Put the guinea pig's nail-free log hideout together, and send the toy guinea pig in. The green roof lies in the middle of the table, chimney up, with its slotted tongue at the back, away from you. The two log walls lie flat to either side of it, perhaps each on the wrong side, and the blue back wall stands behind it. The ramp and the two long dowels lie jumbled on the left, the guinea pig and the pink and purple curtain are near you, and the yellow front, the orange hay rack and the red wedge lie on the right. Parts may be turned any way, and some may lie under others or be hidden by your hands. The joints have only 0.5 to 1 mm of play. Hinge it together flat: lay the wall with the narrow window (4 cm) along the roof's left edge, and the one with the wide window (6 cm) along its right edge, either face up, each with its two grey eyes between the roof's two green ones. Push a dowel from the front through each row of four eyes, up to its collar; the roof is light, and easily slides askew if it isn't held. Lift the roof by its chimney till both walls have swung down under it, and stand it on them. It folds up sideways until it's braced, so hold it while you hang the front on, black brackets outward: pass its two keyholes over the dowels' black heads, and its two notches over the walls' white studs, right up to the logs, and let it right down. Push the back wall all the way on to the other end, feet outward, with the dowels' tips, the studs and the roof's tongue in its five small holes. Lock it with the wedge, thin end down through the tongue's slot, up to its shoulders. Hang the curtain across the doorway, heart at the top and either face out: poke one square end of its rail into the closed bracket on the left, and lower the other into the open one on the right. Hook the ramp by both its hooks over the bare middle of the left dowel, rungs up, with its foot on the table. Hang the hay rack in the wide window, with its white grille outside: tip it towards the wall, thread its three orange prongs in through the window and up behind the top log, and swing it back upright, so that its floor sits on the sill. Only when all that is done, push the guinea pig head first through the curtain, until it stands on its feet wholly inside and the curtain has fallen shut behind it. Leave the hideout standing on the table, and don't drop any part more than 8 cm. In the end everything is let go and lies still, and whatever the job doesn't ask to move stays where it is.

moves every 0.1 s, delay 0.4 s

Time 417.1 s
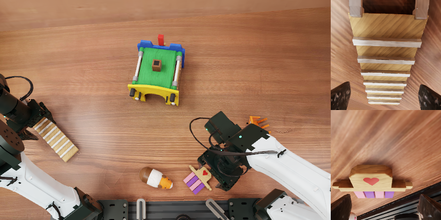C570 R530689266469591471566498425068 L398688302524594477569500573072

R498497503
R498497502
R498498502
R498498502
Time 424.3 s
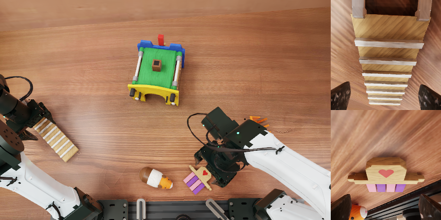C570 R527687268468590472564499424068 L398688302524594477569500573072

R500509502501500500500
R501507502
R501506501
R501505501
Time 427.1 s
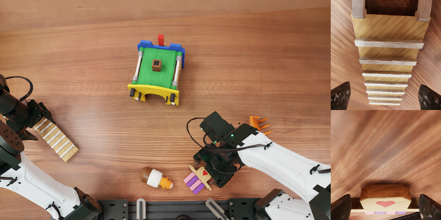C570 R527695268468591472564499424068 L398688302524594477569500573072

R500500499500500500460
R500500500500500500460
R500500500500500500460
R500500500500500500460
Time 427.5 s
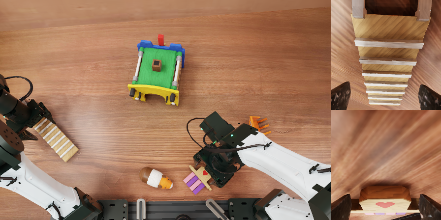C570 R527695268468591472564499424068 L398688302524594477569500573072

R500500500500500500460
hold
hold
hold
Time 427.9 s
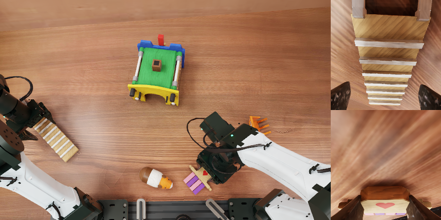C570 R527695268468591472564499424043 L398688302524594477569500573072

hold
R497489503502500502490
R494478507504499503490
R493467507504499503490
R491459509504499502490
R481455527512494498490
R471454542520488493490
R466459552528484488490
R471468550532483484490
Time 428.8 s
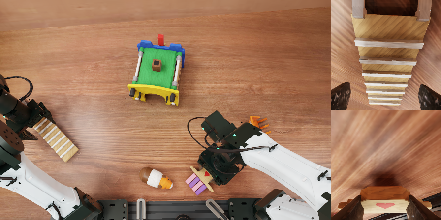C570 R528690267469590470565497424043 L398688302524594477569500573072

R478476545534483481490
R482479543536483480490
R484481542537483479490
R484482541539484479490
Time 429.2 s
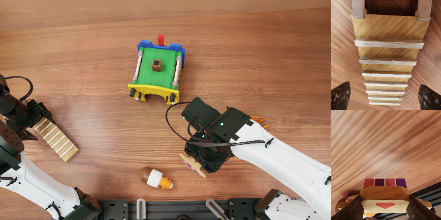C570 R520678276477595481573504432043 L398688302524594477569500573072

R483483541540485479490
R481482543541486480490
R480482544542487479490
R479483543543487479490
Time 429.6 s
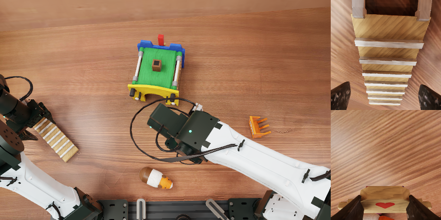C570 R511673287499599514588507454043 L398688302524594477569500573072

R473482546544489480490
R469480548544491480490
R472481547538495481490
R472480544532497484490
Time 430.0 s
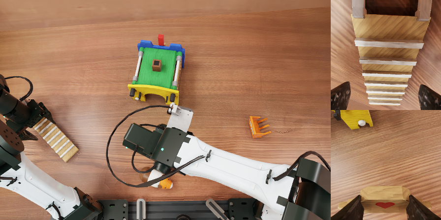C570 R504673297512585551596503472043 L398688302524594477569500573072

R481478534522498489490
R490480526514500491490
R496484520508500493490
R497489520506501496490
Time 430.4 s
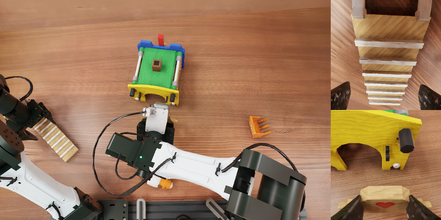C570 R493675310516558580598497482043 L398688302524594477569500573072

R498493518504501497490
R499495517503502497490
R499494513503502497490
R498492510503502499490
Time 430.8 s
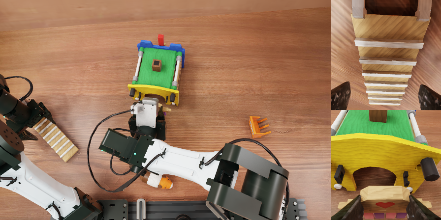C570 R490673316517546587598492485043 L398688302524594477569500573072

R496489508504501501490
R496489508504502502490
R497489507503502501490
R498490507503502501490
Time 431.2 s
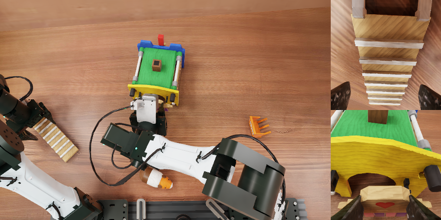C570 R490675319519546587598487485043 L398688302524594477569500573072

R498492506503502501490
R499495504
R499497502
hold
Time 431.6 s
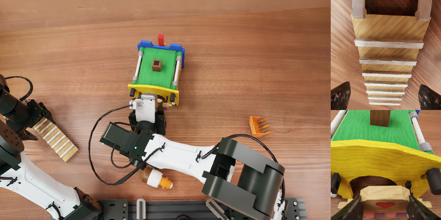C570 R490674320519545587598488485043 L398688302524594477569500573072

hold
hold
hold
hold
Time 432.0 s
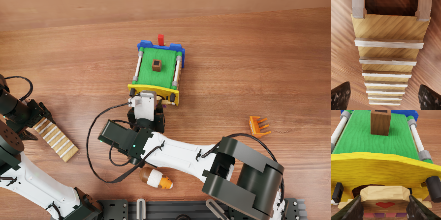C570 R489672321520543588598489483043 L398688302524594477569500573072

R500501501
hold
R500501503
R499501505
R499501506
R498501506
R498501505
R498501504
R498501503
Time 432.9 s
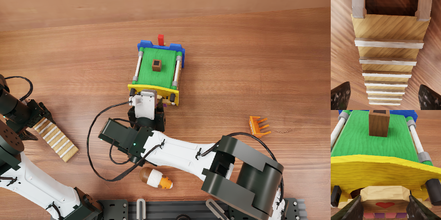C570 R490672322521543588598489482043 L398688302524594477569500573072

R498502502
R498502502
R497502501
R498502500
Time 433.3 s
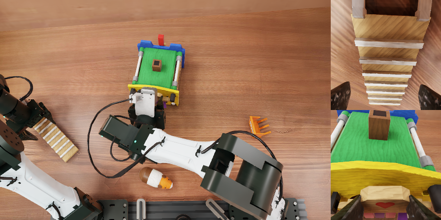C570 R490672324521542588598489482043 L398688302524594477569500573072

R497502500
R497501500
R498501500
hold
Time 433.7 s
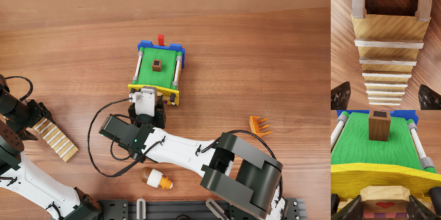C570 R490672324521542588598488482043 L398688302524594477569500573072

hold
hold
hold
hold
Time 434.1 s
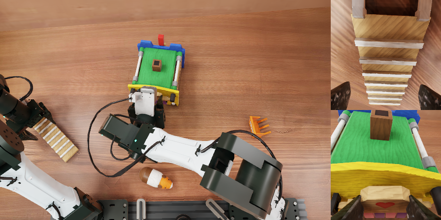C570 R489673324521543588598488483043 L398688302524594477569500573072

hold
R499500501
hold
R498500501
hold
R498500500
R498500499500499499490
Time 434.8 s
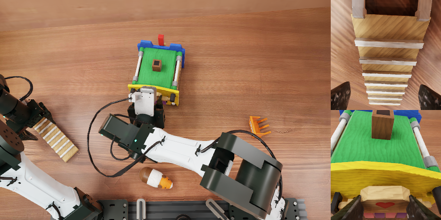C570 R489673324520543588598489483043 L398688302524594477569500573072

R498500498
R498500498
R498500497
R497499498
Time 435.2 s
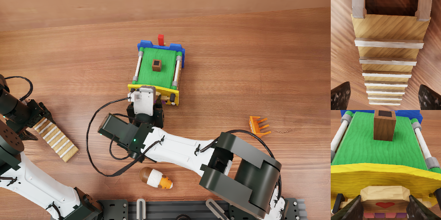C570 R488672325520543588598489483043 L398688302524594477569500573072

R496499498
R496499498
R495499499
R496499498
R497498498
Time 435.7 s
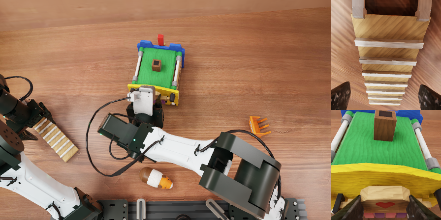C570 R488672325520543588598489483043 L398688302524594477569500573072

R498498498
R498499498
R498499498
R499499499
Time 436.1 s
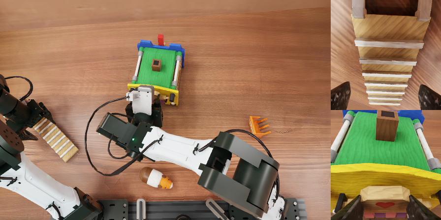C570 R488672325520543588598488483043 L398688302524594477569500573072

hold
hold
hold
R499499500
